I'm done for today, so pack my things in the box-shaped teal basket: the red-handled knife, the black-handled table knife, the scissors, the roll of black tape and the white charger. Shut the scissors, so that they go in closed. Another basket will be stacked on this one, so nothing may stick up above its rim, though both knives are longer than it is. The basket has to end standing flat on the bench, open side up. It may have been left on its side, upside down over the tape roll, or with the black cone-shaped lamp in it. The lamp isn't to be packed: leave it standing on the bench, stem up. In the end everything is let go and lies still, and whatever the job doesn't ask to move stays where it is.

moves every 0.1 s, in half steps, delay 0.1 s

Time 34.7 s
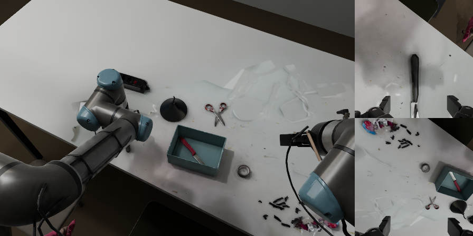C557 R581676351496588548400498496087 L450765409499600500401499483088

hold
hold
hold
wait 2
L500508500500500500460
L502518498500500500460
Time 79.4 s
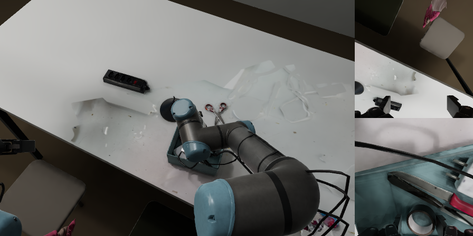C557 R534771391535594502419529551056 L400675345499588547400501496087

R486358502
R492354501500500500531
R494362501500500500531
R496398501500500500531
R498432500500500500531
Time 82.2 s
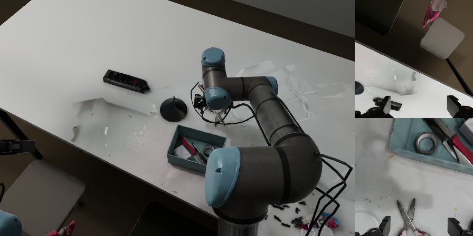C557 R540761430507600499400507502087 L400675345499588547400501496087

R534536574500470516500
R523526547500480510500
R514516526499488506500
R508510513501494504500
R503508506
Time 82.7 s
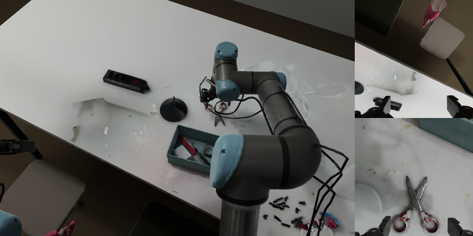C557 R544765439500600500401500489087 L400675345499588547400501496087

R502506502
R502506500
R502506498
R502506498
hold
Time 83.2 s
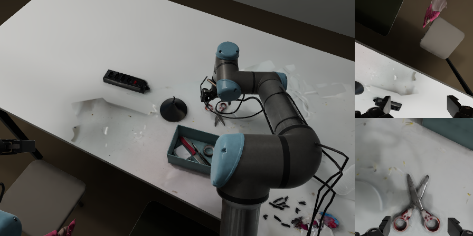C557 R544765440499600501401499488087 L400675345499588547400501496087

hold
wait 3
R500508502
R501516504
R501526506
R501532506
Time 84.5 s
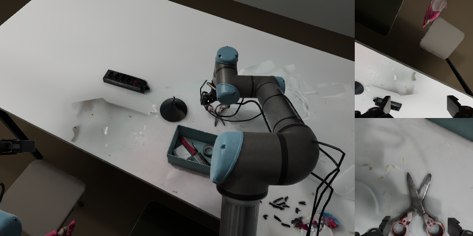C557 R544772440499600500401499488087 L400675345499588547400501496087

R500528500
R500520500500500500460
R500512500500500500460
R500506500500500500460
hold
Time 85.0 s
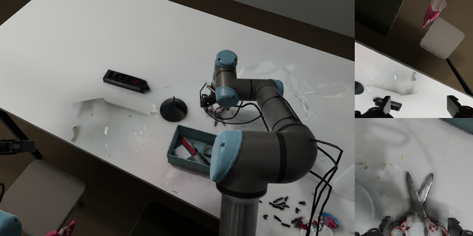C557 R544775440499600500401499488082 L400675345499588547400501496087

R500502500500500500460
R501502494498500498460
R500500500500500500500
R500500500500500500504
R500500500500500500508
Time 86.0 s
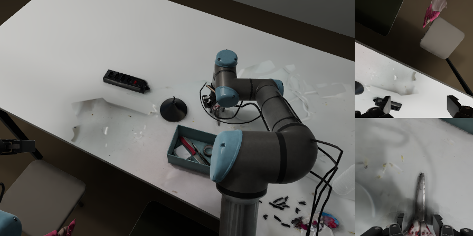C557 R544775441499600501401499488048 L400675345499588547400501496087

hold
R494484489500498500500
R477444455500490500500
R455390406500478500500
R432336347500466500500
R442358363500470500500
R434340322500464500500
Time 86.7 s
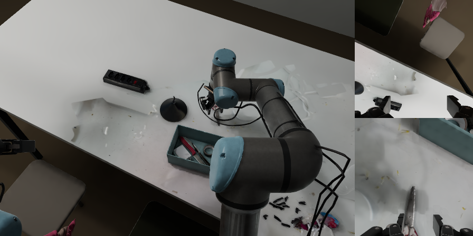C557 R540765431499600500402499481048 L400675345499588547400501496087

R433340290500460500500
R447374326500466500500
R448378306500464500500
R455396313500466500500
R463418338500472500500
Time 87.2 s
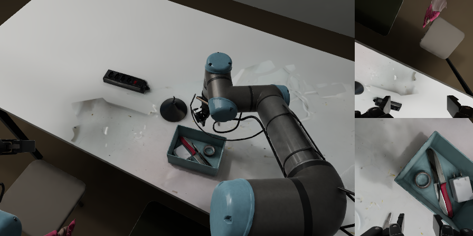C557 R530742402499600500408499462048 L400675345499588547400501496087

R474442383500480500500
R484466426500488500500
R492482461500494500500
R497490480
R498494490
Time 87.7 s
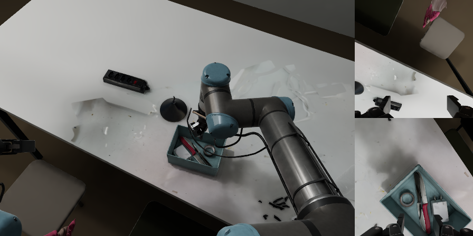C557 R527735388499600500411499454048 L400675345499588547400501496087

R499496494
R499496496
hold
hold
hold
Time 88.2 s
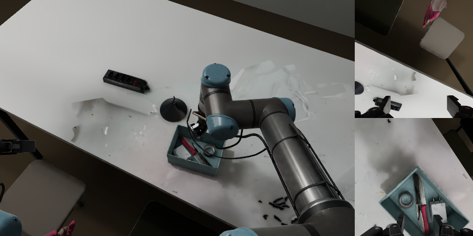C557 R527734387499600500411499454048 L400675345499588547400501496087

hold
hold
R500502502500500500539
R500502502500500500539
R500502502500500500539
R500502502500500500539
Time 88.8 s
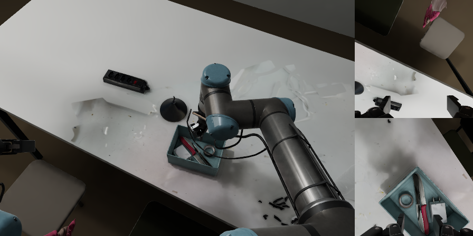C557 R527734386499600500411499454053 L400675345499588547400501496087

R500500502500500500528
R500500502500500500514
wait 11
R502504516500502500500
R511518561500510500500
R525540622500520500500
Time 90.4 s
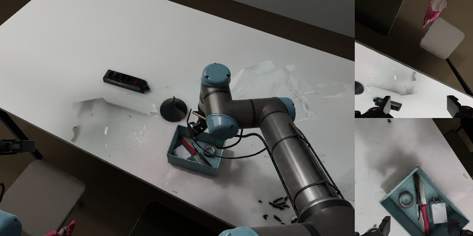C557 R527734387499600500411499454087 L400675345499588547400501496087

R543572688500530500500
R561606737500540500500
R553594696500532500500
R564618707500536500500
R569632698500536500500
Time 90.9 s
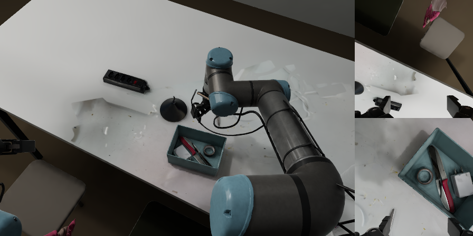C557 R533745413499600500405499468087 L400675345499588547400501496087

R572640687500536500500
R564624654500530500500
R547590606500522500500
R528558562500512500500
R515532532500506500500
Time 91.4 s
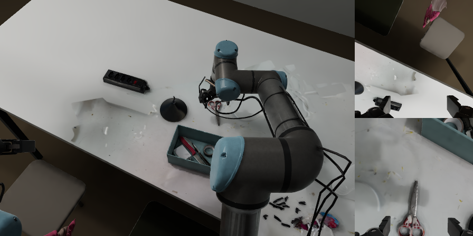C557 R542762438499600500401499483087 L400675345499588547400501496087

R506516515
R503508508
R501504504
hold
hold
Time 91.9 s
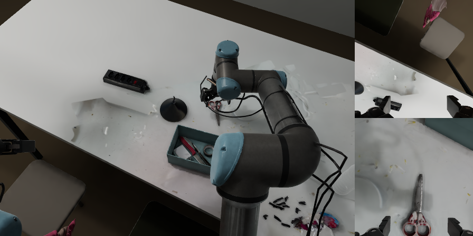C557 R544765441499600500401499485087 L400675345499588547400501496087

hold
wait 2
R501508494500500500460
R502516488500502500460
R502526484500502500460
R503532481
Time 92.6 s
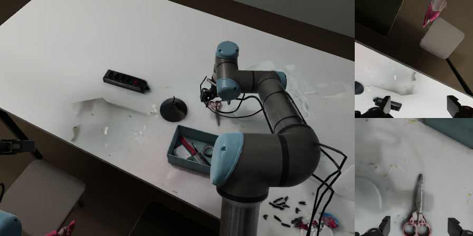C557 R544766440499600500401499485082 L400675345499588547400501496087

R502534484500502500469
R502536488500502500483
R503536491
R501538494
R501538496
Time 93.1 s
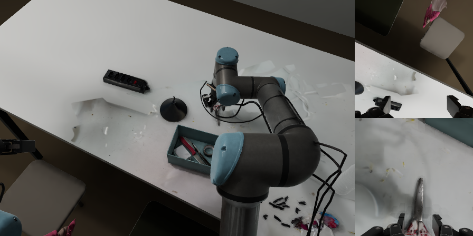C557 R544771438499600500401499486046 L400675345499588547400501496087

R501534496
R502524498500500500460
R502516498500500500460
R500510498500500500460
R500506498
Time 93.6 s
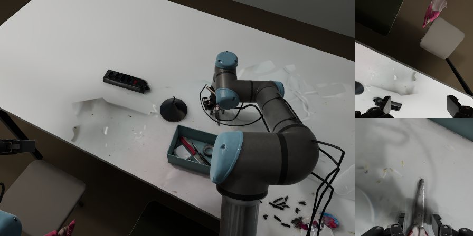C557 R544775438499600500401499487040 L400675345499588547400501496087

R500504498500500500465
R500504498500500500480
R500502498500500500482
R499502496498500500482
R499502496498500500482
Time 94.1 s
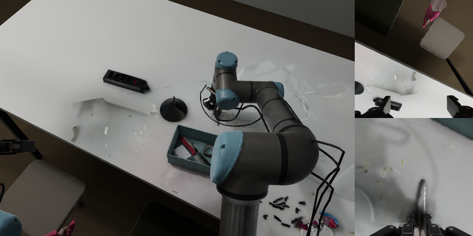C557 R544775438499600501401499487017 L400675345499588547400501496087

R499502496
R499502496
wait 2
R500472498
R500442498
R500398498
R500356502
R500376502
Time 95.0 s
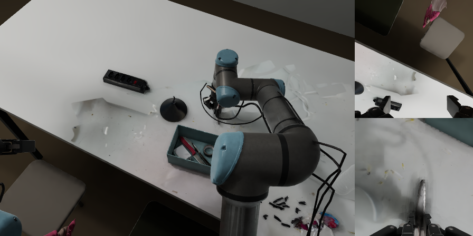C557 R544770438499600499401499487017 L400675345499588547400501496087

R500408502
R500442500
R500468500
R500484500
R500496502
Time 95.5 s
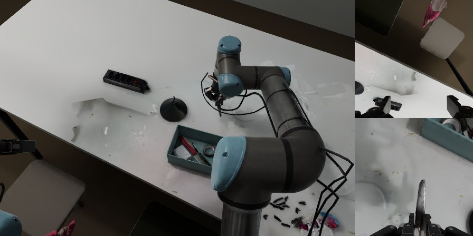C557 R544757438499600499401499487017 L400675345499588547400501496087

R500504502
R500508502
R500510500
R500510500
R500510500
R500510498
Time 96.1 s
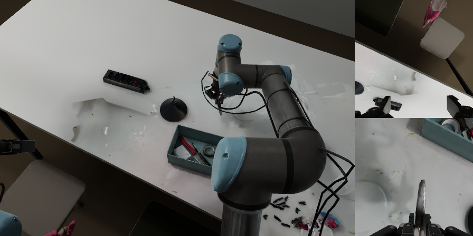C557 R544756438499600500401499487017 L400675345499588547400501496087

R500506498
hold
hold
hold
hold
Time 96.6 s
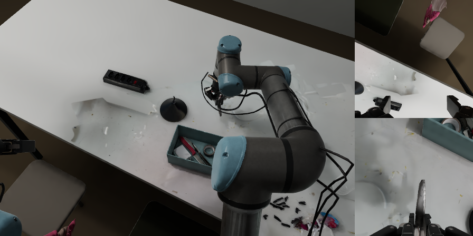C557 R544757438499600500401499487017 L400675345499588547400501496087

R494494489500498500490
R482486460500492500490
R463476417500482500490
R441466367502472500490
R427462319502464500490
R420464282502458500490
R422472259502456500490
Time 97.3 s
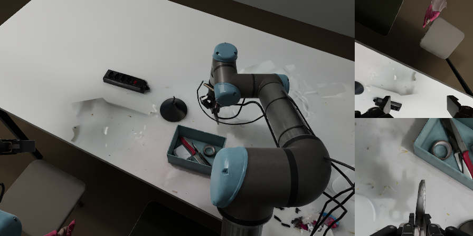C557 R538754424499600499403499477017 L400675345499588547400501496087

R430482258502458500490
R444492280502462500490
R459498328502470500490
R474500385500480500490
R485500431500488500490
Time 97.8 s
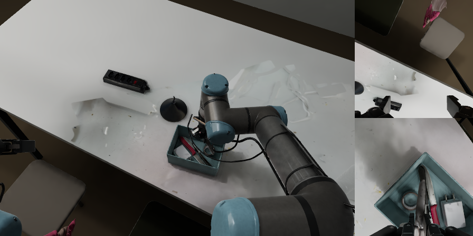C557 R528752390499600500410499457017 L400675345499588547400501496087

R493498465500494500490
R496498484
R497498494
hold
hold
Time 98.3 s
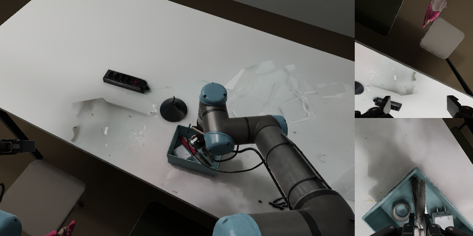C557 R527752384499600499411499454017 L400675345499588547400501496087

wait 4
R500510500
R500522500
R500534500
R500542498
R500546498
R500548498
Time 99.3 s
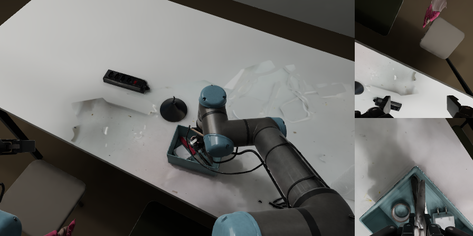C557 R526755384499600500411499454017 L400675345499588547400501496087

R502550498
R502550500
R500550500
R500550500
R500546498
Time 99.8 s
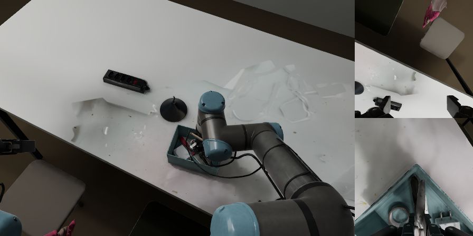C557 R526762384499600500411499454017 L400675345499588547400501496087

R500544498
R500540498
R500538498
R502528498500502498514
R502520498500502498511
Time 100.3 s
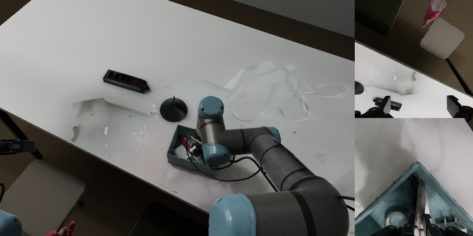C557 R526767384499600500411499454017 L400675345499588547400501496087

R502512498500502498511
R502508498500502500511
R500506498500500500509
R500504498
hold
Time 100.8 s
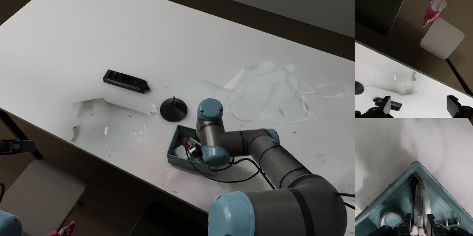C557 R526769384500600500411500454028 L400675345499588547400501496087

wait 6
R500474502
R500448502
R500410502
R500378502
R500372502500500500540
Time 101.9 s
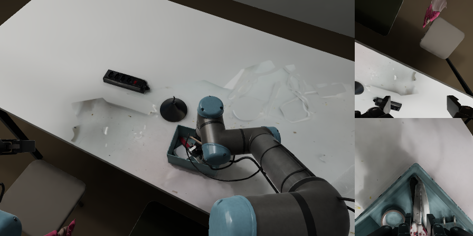C557 R526765384499600500411499454028 L400675345499588547400501496087

R500372502500500500540
R500404502500500500540
R500436502500500500540
R500462502500500500540
R500480502500500500535
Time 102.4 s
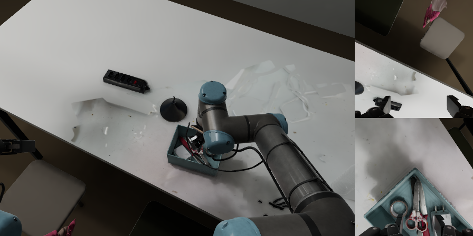C557 R526748384499600499411499454066 L400675345499588547400501496087

R500490502502502500521
R500494502502502500519
R500496502502502500513
hold
hold
